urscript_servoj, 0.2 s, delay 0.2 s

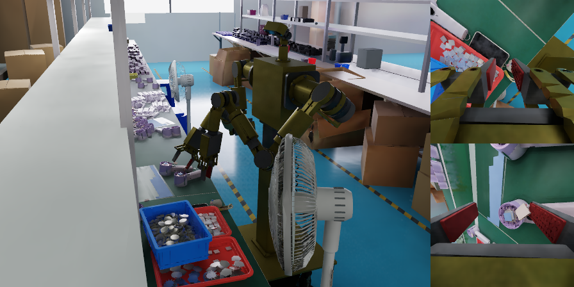R joints -91 103 -153 115 -37 -98 -51, 470 -146 93, 61 9 -79, -78 -12 -62, 81. L joints -127 -96 142 -107 -30 122 -8, 437 162 160, 11 -12 -99, -87 -50 -3, 27. Camera 949 1676 891, -32 -88 -34, -94 34 0
servoj([-1.5889, 1.7904, -2.6692, 1.9993, -0.6419, -1.7028, -0.8883]) # right
rq_move(6) # right
servoj([-2.2195, -1.6775, 2.4751, -1.8600, -0.5189, 2.1213, -0.1430]) # left
rq_move(171) # left

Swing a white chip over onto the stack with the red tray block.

servoj([-1.5291, 1.8159, -2.6657, 1.9902, -0.6038, -1.7477, -0.8844]) # right
rq_move(0) # right
